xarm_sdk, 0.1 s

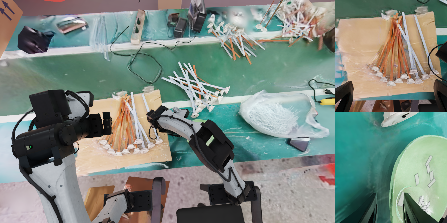R 287 -66 24, 5 -61 -79, -29 -77 58, 32. L 269 272 307, 48 0 -88, 1 -100 1, 98. Camera 72 43 829, 38 -2 -93, -8 -100 -1
right.set_servo_cartesian([287.1, -66.5, 23.7, 143.9, -12.2, -11.8])
right.set_gripper_position(281)
left.set_servo_cartesian([269.0, 271.9, 306.8, 179.2, -28.4, 1.1])
left.set_gripper_position(850)

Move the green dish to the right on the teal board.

right.set_servo_cartesian([287.2, -66.6, 27.9, 145.4, -11.9, -11.7])
right.set_gripper_position(280)
left.set_servo_cartesian([269.0, 271.8, 306.9, 179.2, -28.4, 1.1])
